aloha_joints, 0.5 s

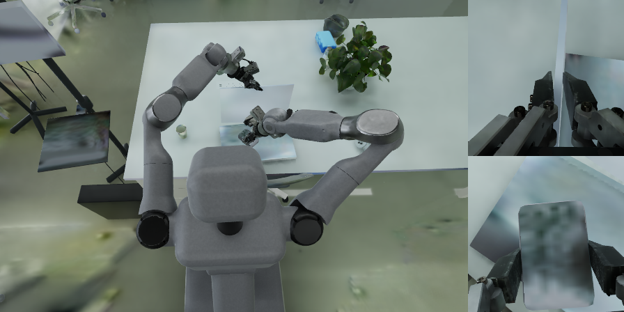R joints -114 -47 71 114 121 -34 14, 478 -98 135, 31 29 -90, 68 -73 0, 60. L joints 134 91 -87 -38 -91 22 58, 665 -165 268, 6 -70 -71, -99 -15 5, 12. Camera -164 -6 1192, 46 -2 -89, -4 -100 0
[2.346, 1.584, -1.522, -0.655, -1.580, 0.375, 1.005, 0.13, -1.984, -0.816, 1.243, 1.984, 2.115, -0.592, 0.246, 0.68]

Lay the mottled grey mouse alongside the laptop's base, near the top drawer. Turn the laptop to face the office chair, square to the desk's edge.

[2.401, 1.594, -1.519, -0.607, -1.562, 0.340, 1.003, 0.00, -2.016, -1.088, 1.295, 1.946, 2.499, -0.400, 0.498, 0.21]
